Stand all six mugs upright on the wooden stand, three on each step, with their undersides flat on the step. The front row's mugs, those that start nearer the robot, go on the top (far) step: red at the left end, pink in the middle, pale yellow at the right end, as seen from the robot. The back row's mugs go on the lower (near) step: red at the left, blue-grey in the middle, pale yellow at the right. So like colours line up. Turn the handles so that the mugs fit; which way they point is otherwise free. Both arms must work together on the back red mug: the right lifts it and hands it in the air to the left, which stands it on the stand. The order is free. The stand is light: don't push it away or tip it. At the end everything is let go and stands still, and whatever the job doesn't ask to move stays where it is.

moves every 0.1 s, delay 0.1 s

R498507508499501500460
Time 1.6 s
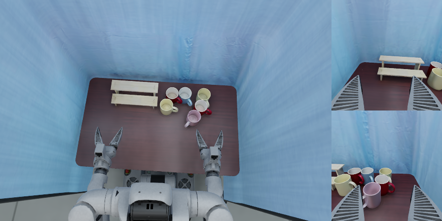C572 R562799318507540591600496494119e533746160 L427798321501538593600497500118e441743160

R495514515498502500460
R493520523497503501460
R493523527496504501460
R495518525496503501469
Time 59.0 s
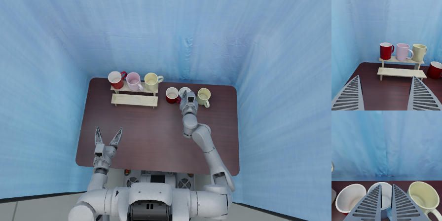C572 R537820384507561579600498492024e562790245 L427798321501538593600497500118e441743160

R506502501498501501500e480503501
R505503500e476504500
R497506497497501501500
R499505498
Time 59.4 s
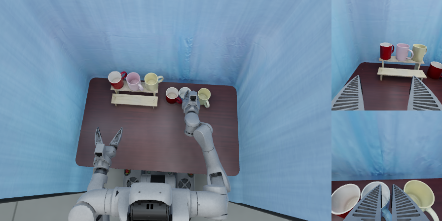C572 R541821384509563577599498490024e557791246 L427798321501538593600497500118e441743160

R503503500
R504501501499501501500
R503501501e488500503
Re488501502
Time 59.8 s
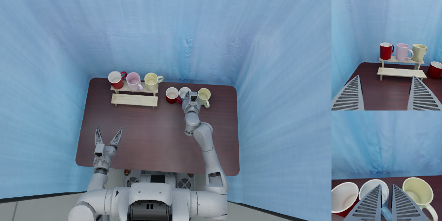C572 R542823383510564576599498488024e555791246 L427798321501538593600497500118e441743160

R496501500
R497501499
hold
hold
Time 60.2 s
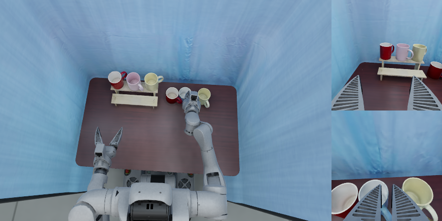C572 R542823384510564576599499488024e552791246 L427798321501538593600497500118e441743160

hold
hold
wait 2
R501507504
R501515507
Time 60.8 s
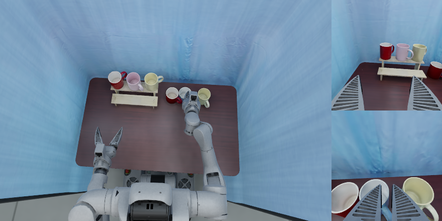C572 R542823384509565576599499488024e552791246 L427798321501538593600497500118e441743160

R501519509
R502517510
R502509507e496500502
R501506507e494500503
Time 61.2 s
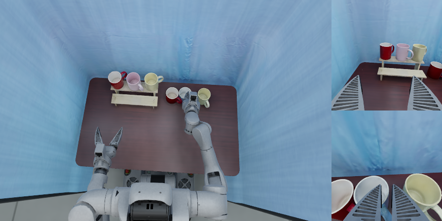C572 R542830386510565575599499488024e554791246 L427798321501538593600497500118e441743160

R499509506
R499507504
R499502503
R499500504
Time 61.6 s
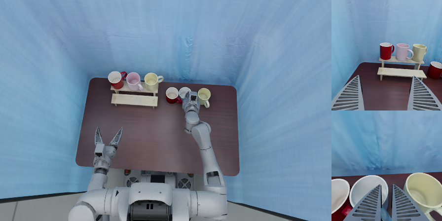C572 R543833387510565575599499488024e553791246 L427798321501538593600497500118e441743160

R499500503500500500485
R500499503500500500485
R500499502500500500492
R500499502
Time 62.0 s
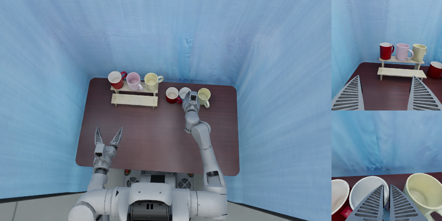C572 R543834388510565575599499488013e553791246 L427798321501538593600497500118e441743160

R500499502
hold
R499499501500500500488
hold
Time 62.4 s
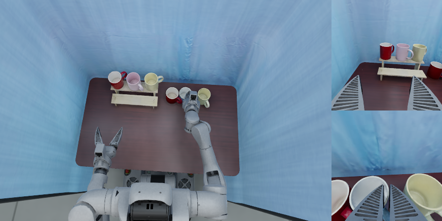C572 R543834388510565575599499488013e553791247 L427798321501538593600497500118e441743160

hold
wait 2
R501497500
R502494500
R505490500
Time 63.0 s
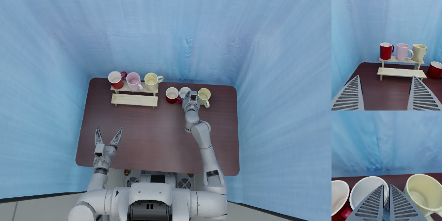C572 R543833388509565575599499488012e553791247 L427798321501538593600497500118e441743160

R507487501
R504490502
R501494502
R501496502
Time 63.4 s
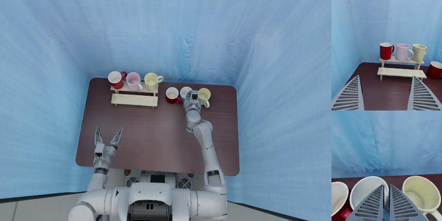C572 R544831388510566575599499488012e553791248 L427798321501538593600497500118e441743160

R501496502
R501497502
R501497501
R501497501
R501498501
hold
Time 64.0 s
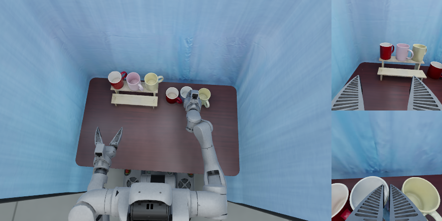C572 R544830388510565575599499488012e553791248 L427798321501538593600497500118e441743160

hold
R502488502
R505477504
R506460505503499499490
R504451504504498499490
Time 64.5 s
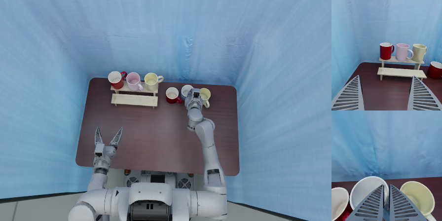C572 R546824389509565576599499488012e552790250 L427798321501538593600497500118e441743160

R495448495506497500490
R485448486508496500490
R476468479506495500490
R473488476504495500490
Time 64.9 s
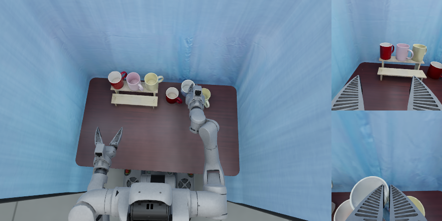C572 R544804388507558581600499492012e551790252 L427798321501538593600497500118e441743160

R469496475502494500490
R483498485501497500490
R481502487500497500490
R472506483500495500490
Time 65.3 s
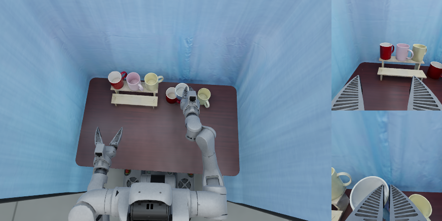C572 R533799380501554584600500499012e550791245 L427798321501538593600497500118e441743160

R466506481500495500490
R480504488
R480505490500497500490
R473507489499496500490
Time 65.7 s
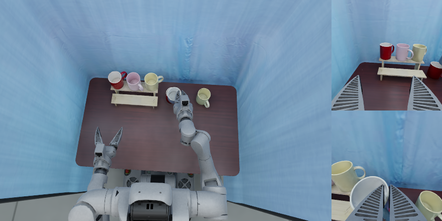C572 R522800375496554584600500505012e549792241 L427798321501538593600497500118e441743160

R465509486498495500490e487501491
R479506492
R477507493499497500490
R470510493498496500490
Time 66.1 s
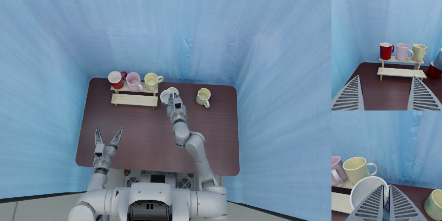C572 R512802372491555583599500510012e546792239 L427798321501538593600497500118e441743160

R464511493498496500490
R479505497e485499499
R479505500499498500490e482498501
R469509498497496500490
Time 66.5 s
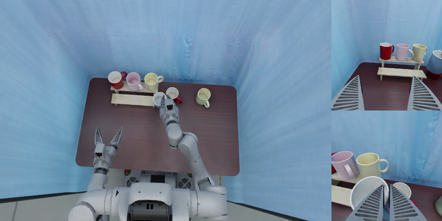C572 R501805370488556582599500514012e541792239 L427798321501538593600497500118e441743160

R460511497496494500490
R476505500498497500490
R478505503499498499490
R471508504498497499490
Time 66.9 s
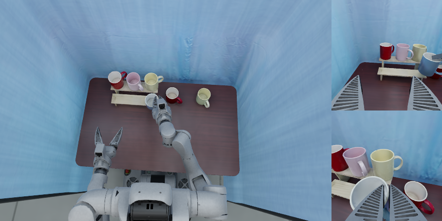C572 R489808370483560579598501520012e535791242 L427798321501538593600497500118e441743160

R464508506498497499490
R478503506e481495506
R477503507499498500490e480494507
R469508507497496500490
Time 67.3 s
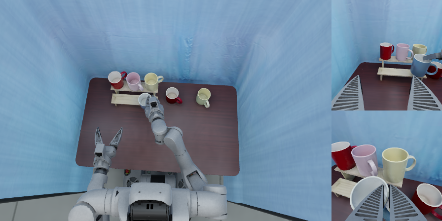C572 R479811372482561577597500523012e529789245 L427798321501538593600497500118e441743160

R465509507497496499490
R476504506
R480502507499499500490
R483503508498499500490
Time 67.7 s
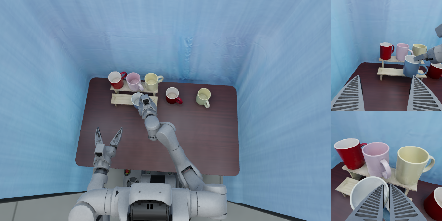C572 R468814374479564574596501527012e524786250 L427798321501538593600497500118e441743160

R483502508
R485501506499499500490
R487501505
R489500504500499500490
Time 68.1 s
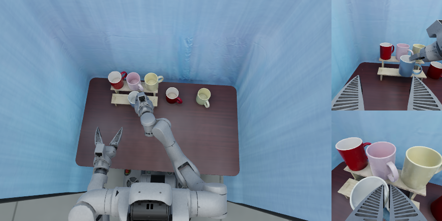C572 R463816377478566572596501528012e520784253 L427798321501538593600497500118e441743160

R491500503
R493500503
R493500502500499500490
R493500502
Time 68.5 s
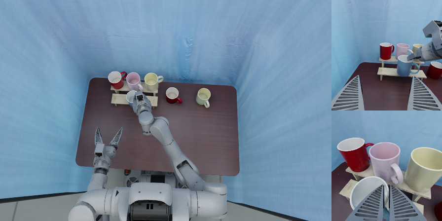C572 R460816378478566572596501529012e519783255 L427798321501538593600497500118e441743160

R493500502
R494500502
R496500501
R497500500
